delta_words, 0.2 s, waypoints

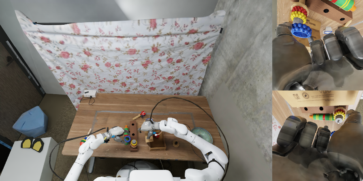R 75 1075 497, 4 100 1, 70 -2 -71, 58, tips -65 -129 236, -62 -199 237, -29 -144 135, -8 -146 131, 11 -151 124. L -71 1139 486, 43 89 -12, 34 -3 94, 48, tips -72 139 224, -74 199 225, -32 151 125, -12 153 123, 9 160 116. Camera 1332, 0 75 67, 100 0 0

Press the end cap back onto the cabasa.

R right 31 up 20 away 4 tipaway 0 close 1t500500500i500500500m500500500r500500500 L right 18 down 1 near 2 tipaway 0 close 47t500500500i500500500
